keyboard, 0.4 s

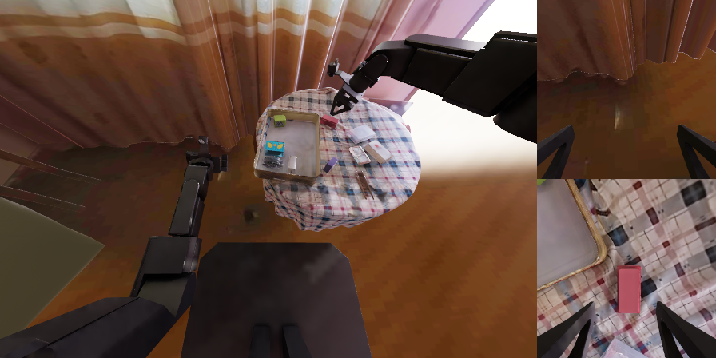R 248 344 494, -26 95 17, 55 0 84, 58. L -237 500 398, -8 51 86, 99 14 1, 99. Base. Camera 418, 0 87 50, 100 0 0

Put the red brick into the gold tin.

R> d2 f3 w3 e1 x1
